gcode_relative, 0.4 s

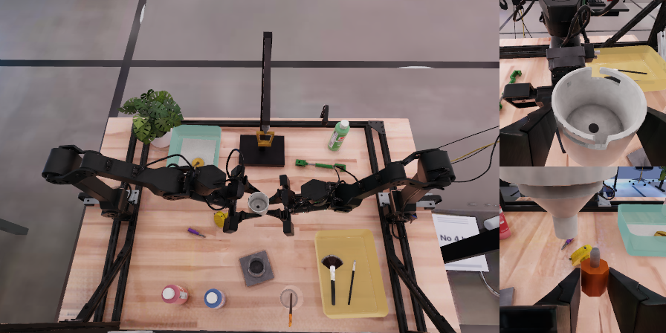R -14 -17 126, -3 95 -32, 100 4 0, 20. L -34 1 222, -8 -90 -43, -100 9 -1, 58. Camera -296 12 1025, 43 2 -90, 1 -100 -1

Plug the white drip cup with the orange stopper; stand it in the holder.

T1 G91 G1 X-2.2 Y5.5 Z2.6 A3.5 B0.1 C0.0 S7.2
T2 G91 G1 X5.5 Y-0.4 Z2.4 A0.1 B0.1 C1.4 S44.8
